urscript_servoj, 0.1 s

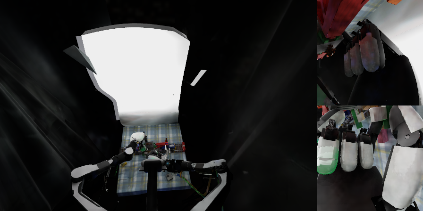R joints -38 -74 60 -38 19 -106, 439 -8 34, 33 2 -94, -3 -100 -4, 14, tips 53 98 63, 60 59 68, 27 85 -6, 44 78 -15, 57 75 -29. L joints 22 -71 62 90 35 -55, 497 66 80, 2 -76 -64, 100 2 1, 43, tips 37 -107 73, 41 -40 80, 19 -77 4, 34 -75 -9, 48 -74 -22. Camera -47 -45 1183, 64 0 -77, -3 -100 -3
servoj([-0.6682, -1.2846, 1.0461, -0.6676, 0.3385, -1.8515]) # right
rq_move(217) # right
set_thumb([0.053, 0.098, 0.063]) # right
set_index([0.060, 0.059, 0.068]) # right
set_middle([0.027, 0.085, -0.006]) # right
set_ring([0.044, 0.078, -0.015]) # right
set_little([0.057, 0.075, -0.029]) # right
servoj([0.3866, -1.2414, 1.0809, 1.5754, 0.6149, -0.9574]) # left
rq_move(138) # left
set_thumb([0.037, -0.107, 0.073]) # left
set_index([0.041, -0.040, 0.080]) # left
set_middle([0.019, -0.077, 0.004]) # left
set_ring([0.034, -0.075, -0.009]) # left
set_little([0.048, -0.074, -0.022]) # left

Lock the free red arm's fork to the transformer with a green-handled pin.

servoj([-0.6675, -1.2875, 1.0436, -0.6126, 0.3193, -1.9086]) # right
rq_move(255) # right
servoj([0.3872, -1.2332, 1.0728, 1.5680, 0.6009, -0.9568]) # left
rq_move(179) # left
